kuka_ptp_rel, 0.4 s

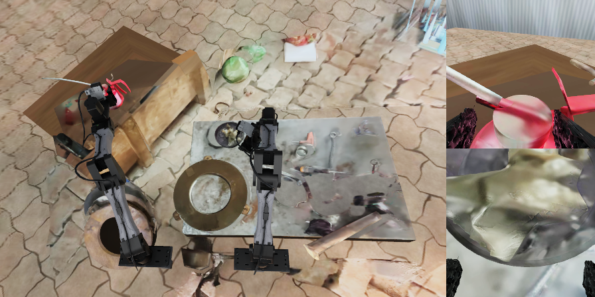R joints -4 141 113 -49 -36 -68, 522 -166 20, 22 58 -79, 93 -37 -2, 93. L joints 22 156 138 14 7 0, 706 496 199, 96 26 -7, 26 -97 0, 62. Camera -125 -195 1158, 47 10 -88, 4 -99 -9

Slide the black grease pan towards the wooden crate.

R: PTP_REL {A1 1.63, A2 0.58, A3 1.11, A4 0.82, A5 0.34, A6 2.00}
R: GRIP(93.7)
L: PTP_REL {A1 0.04, A2 -0.19, A3 -0.37, A4 0.14, A5 0.06, A6 0.01}
L: GRIP(62.9)
